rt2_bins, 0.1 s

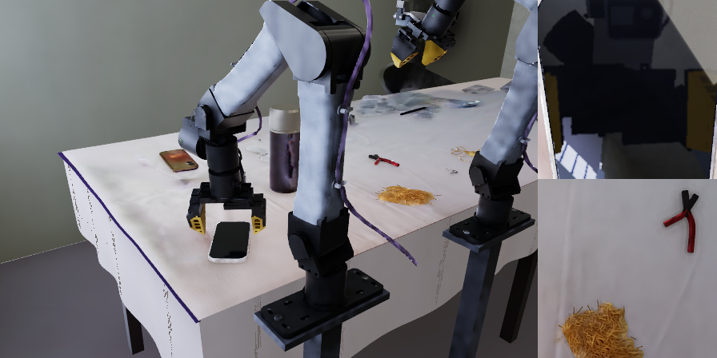R 280 -268 317, 49 2 -87, 2 -100 -1, 93. L 258 253 35, 10 -10 -99, -59 -81 3, 92. Camera -417 617 448, 77 -52 -38, -56 -83 0

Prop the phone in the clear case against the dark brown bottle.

0 128 128 128 128 128 128 0 128 128 126 128 128 128 0
